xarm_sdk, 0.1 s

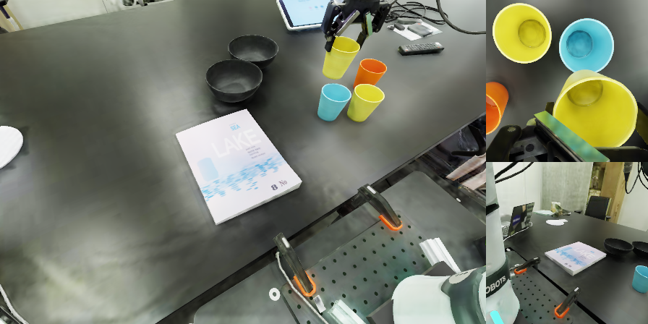R 526 -230 176, 1 2 -100, 29 96 3, 78. Camera 139 273 483, 50 -30 -81, -47 -88 3
arm.set_servo_cartesian([526.1, -229.9, 175.9, 178.5, 0.1, 163.3])
arm.set_gripper_position(749)

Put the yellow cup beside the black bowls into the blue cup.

arm.set_servo_cartesian([491.8, -216.7, 184.4, 180.0, -0.1, 161.2])
arm.set_gripper_position(369)
